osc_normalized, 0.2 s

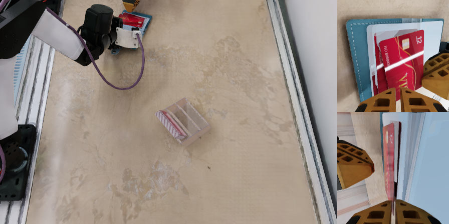R 244 138 31, 23 85 -48, -15 -46 -88, 1. L 280 199 38, -19 -64 -74, -22 -71 67, 0. Camera 382 -537 753, 2 44 -90, 100 -3 1

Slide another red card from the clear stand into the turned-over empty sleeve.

[-0.009, 0.000, 0.012, 0.024, 0.008, 0.013, 1.00, -0.009, 0.010, -0.030, 0.003, -0.001, -0.004, 1.00]
